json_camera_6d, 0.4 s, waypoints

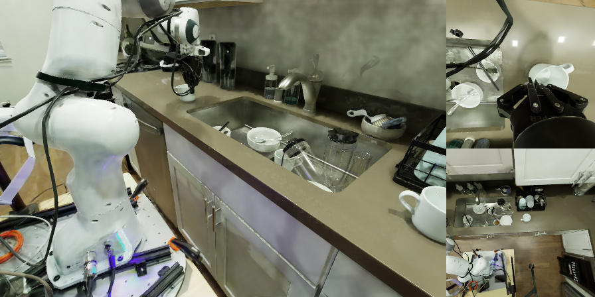R -157 -286 1080, -4 85 53, -66 -42 62, 7. Camera 354, 0 -86 -50
{"arm": {"position": [-0.157, -0.286, 1.080], "rotation": [-0.749, 0.326, -0.576, -0.661, -0.421, 0.622], "gripper": 0.007}}

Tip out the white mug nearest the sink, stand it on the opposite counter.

{"arm": {"position": [-0.156, -0.287, 1.094], "rotation": [-0.786, 0.309, -0.536, -0.615, -0.471, 0.632], "gripper": 0.000}}
